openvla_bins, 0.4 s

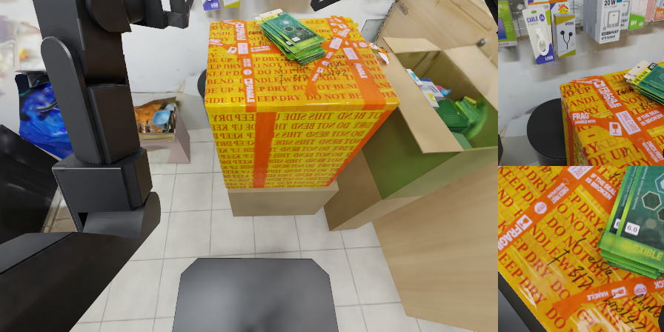R 143 -295 340, -41 11 90, 65 -66 38, 99. L -149 -303 348, 28 -69 67, 96 25 -15, 99. Base. Camera 327, 0 -50 -87

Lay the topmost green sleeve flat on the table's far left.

128 128 128 128 128 128 253 128 128 128 128 128 128 253 144 133 128
